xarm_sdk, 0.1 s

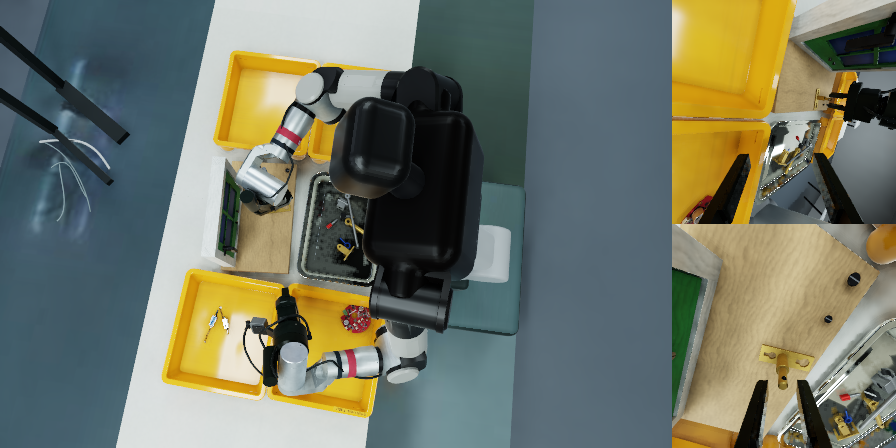R 364 -30 88, 0 0 -100, -87 -50 0, 25. L 269 247 144, 23 -67 -71, 24 -67 70, 63. Camera 127 276 1457, 3 -20 -98, -99 -14 0
right.set_servo_cartesian([364.0, -29.8, 87.7, 179.8, 0.0, -60.2])
right.set_gripper_position(331)
left.set_servo_cartesian([269.4, 247.0, 144.5, 135.2, 0.1, 19.3])
left.set_gripper_position(842)

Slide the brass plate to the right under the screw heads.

right.set_servo_cartesian([365.7, -30.7, 84.2, 180.0, 0.0, -60.0])
right.set_gripper_position(421)
left.set_servo_cartesian([269.3, 247.0, 144.4, 135.2, 0.1, 19.3])
left.set_gripper_position(841)
